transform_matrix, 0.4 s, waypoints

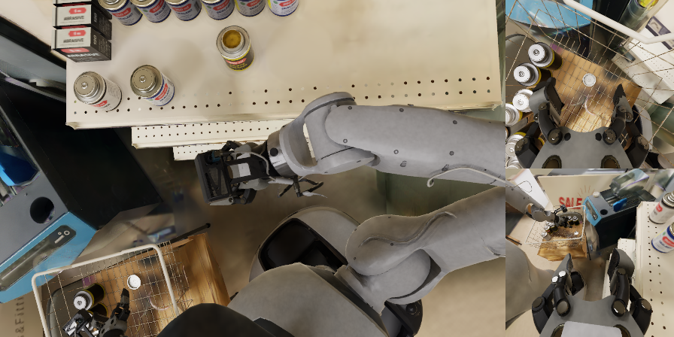R 315 -113 128, 41 81 -42, 87 -48 -8, 67. L 340 406 -246, 67 -4 -74, 0 -100 6, 94. Camera 204 -217 715, 13 5 -99, -70 -70 -13
right matrix: 0.269 0.872 0.408 0.315 0.337 -0.482 0.809 -0.113 0.902 -0.080 -0.424 0.128; gripper: 0.067
left matrix: 0.745 0.003 0.667 0.340 0.041 -0.998 -0.040 0.406 0.666 0.057 -0.744 -0.246; gripper: 0.094

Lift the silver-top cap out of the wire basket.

right matrix: 0.269 0.872 0.408 0.315 0.337 -0.482 0.808 -0.113 0.902 -0.080 -0.424 0.128; gripper: 0.068
left matrix: 0.750 0.007 0.661 0.339 0.047 -0.998 -0.042 0.402 0.660 0.062 -0.749 -0.334; gripper: 0.095
